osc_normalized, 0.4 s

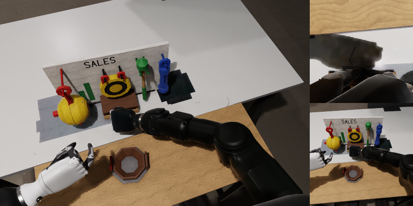R 570 82 17, 40 -1 -92, 3 100 0, 0, tips -30 96 167, -31 124 173, -32 98 117, -52 101 114, -69 103 109. L 415 196 242, 88 -39 -25, -38 -92 10, 33, tips -7 85 173, -7 138 185, 6 98 122, 25 101 123, 44 103 122. Camera 141 72 862, 48 -13 -87, -25 -97 0

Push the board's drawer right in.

[-0.070, -0.020, 0.038, -0.001, -0.001, -0.001, 1.00, 0.000, 0.000, 0.000, 0.000, 0.000, 0.000, 0.000, 0.000, 0.000, 0.000, 0.000, 0.000, 0.000, 0.000, 0.000, 0.000, 0.000, 0.000, 0.000, 0.000, 0.000, 0.18, 0.000, 0.000, 0.000, 0.000, 0.000, 0.000, 0.000, 0.000, 0.000, 0.000, 0.000, 0.000, 0.000, 0.000, 0.000]
